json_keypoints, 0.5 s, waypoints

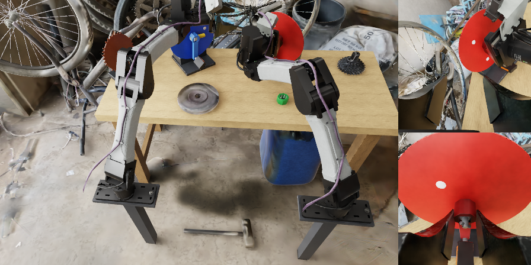R 556 -150 680, 79 -62 2, -62 -79 2, 32. L 554 14 771, 24 -97 -1, -83 -20 -52, 59. Camera -410 -17 1332, 61 12 -78, 12 -99 -6
{"right": {"points": [461.1, -76.5, 677.0, 571.6, -130.0, 679.2, 539.6, -170.8, 680.2]}, "left": {"points": [525.1, 131.0, 772.0, 520.6, 6.5, 750.5, 586.7, 22.3, 791.7]}}

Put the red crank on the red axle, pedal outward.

{"right": {"points": [462.3, -77.5, 678.8, 581.1, -119.6, 681.6, 534.0, -181.2, 681.6]}, "left": {"points": [524.8, 130.9, 771.1, 520.3, 6.3, 749.6, 587.0, 22.5, 790.8]}}
